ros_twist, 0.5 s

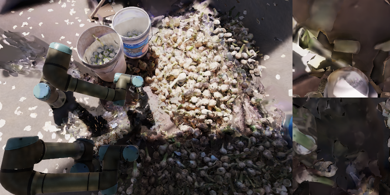R 360 -377 203, 0 0 -100, 0 100 0, 87. L 637 92 37, 11 35 -93, -48 84 26, 54. Camera 448 -375 1352, 14 23 -96, 86 -52 0

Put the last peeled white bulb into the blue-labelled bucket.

right_twist: {linear: {x: 0.000, y: 0.000, z: 0.000}, angular: {x: 0.00, y: 0.00, z: 0.00}}
right_gripper: {position: 0.087}
left_twist: {linear: {x: -0.001, y: -0.001, z: 0.004}, angular: {x: 0.00, y: 0.00, z: 0.00}}
left_gripper: {position: 0.014}
